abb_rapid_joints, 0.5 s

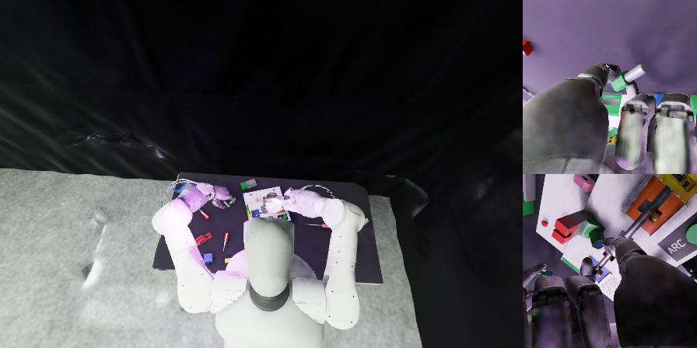R joints 112 -9 -61 77 -137 -42 -7, 484 13 97, 45 24 -86, 14 -97 -20, 26, tips -39 -77 199, -35 -109 197, -18 -75 99, 1 -78 91, 19 -87 80. L joints 104 -35 -63 62 -81 -25 35, 492 240 45, -9 -15 -99, 77 -64 3, 17, tips -40 83 194, -40 110 196, -17 75 101, 3 76 93, 21 82 84. Camera -86 36 1324, 53 2 -85, 8 -100 2
T_ROB_R: MoveAbsJ [111.7,-8.7,-61.3,76.6,-137.5,-42.3,-7.1], vmax, fine, tool0;
T_ROB_R: g_MoveTo 26.2;
T_ROB_R: Set_thumb [-39.1,-77.1,198.6];
T_ROB_R: Set_index [-35.1,-109.0,196.6];
T_ROB_R: Set_middle [-17.6,-74.7,98.9];
T_ROB_R: Set_ring [1.1,-78.3,90.5];
T_ROB_R: Set_little [19.3,-86.8,80.1];
T_ROB_L: MoveAbsJ [104.1,-34.9,-63.3,61.8,-81.1,-24.7,34.6], vmax, fine, tool0;
T_ROB_L: g_MoveTo 17.0;
T_ROB_L: Set_thumb [-40.3,83.3,194.3];
T_ROB_L: Set_index [-40.3,109.6,195.6];
T_ROB_L: Set_middle [-16.6,74.8,100.8];
T_ROB_L: Set_ring [2.8,75.5,92.7];
T_ROB_L: Set_little [20.6,82.5,84.1];

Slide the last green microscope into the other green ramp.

T_ROB_R: MoveAbsJ [114.0,-10.0,-61.1,80.7,-136.0,-40.4,-7.9], vmax, fine, tool0;
T_ROB_R: g_MoveTo 34.6;
T_ROB_R: Set_thumb [-40.3,-74.1,199.7];
T_ROB_R: Set_index [-36.3,-112.3,197.8];
T_ROB_L: MoveAbsJ [104.2,-35.8,-62.3,62.6,-80.3,-23.9,34.9], vmax, fine, tool0;
T_ROB_L: g_MoveTo 10.9;
T_ROB_L: Set_thumb [-40.6,82.7,194.6];
